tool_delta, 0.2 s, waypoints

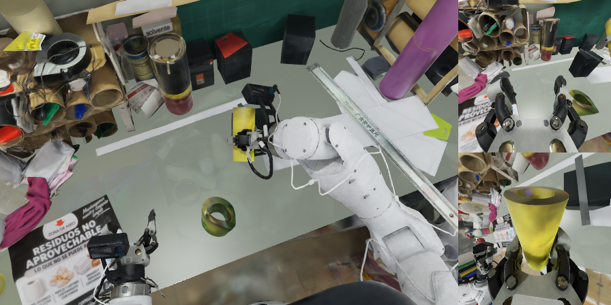R 25 732 373, -55 75 38, 84 49 24, 51. L -219 741 188, -14 9 99, 99 -1 14, 83. Camera 990, 0 91 42, 100 0 0

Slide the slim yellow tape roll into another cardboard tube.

R496477511503496501458 L493518482497500502502
